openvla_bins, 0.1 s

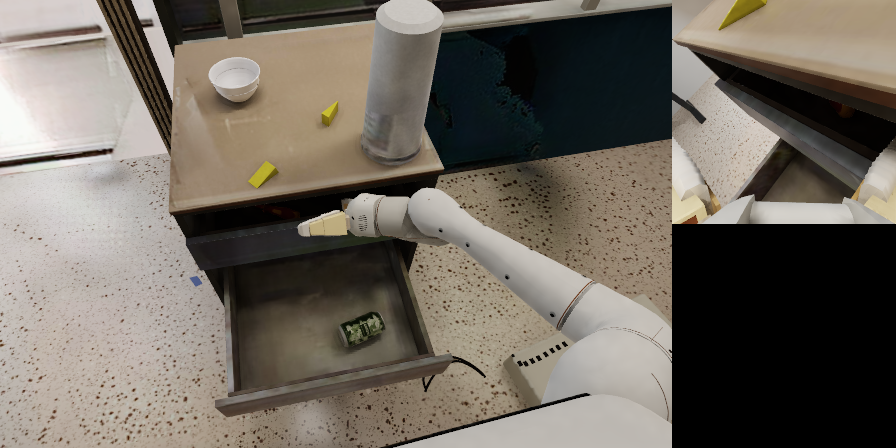R -42 -23 900, -86 -6 50, 49 -32 81, 171. Camera 669, 0 -57 -82

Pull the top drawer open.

128 131 133 127 128 128 255
